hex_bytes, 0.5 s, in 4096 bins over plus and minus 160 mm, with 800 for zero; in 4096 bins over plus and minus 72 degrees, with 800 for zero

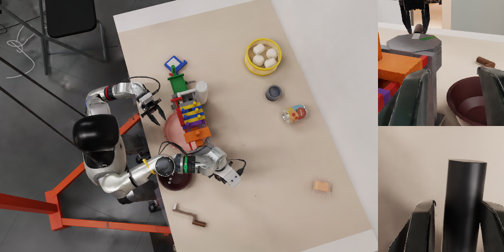R 129 1286 200, 17 96 -23, -71 -5 -71, 23. L -110 1219 408, 60 -5 -79, -80 0 -60, 27. Camera 1413, 0 95 30, 100 0 0

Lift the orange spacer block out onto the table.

82380E5DE7EA80C7FB904800800800800800800AEB
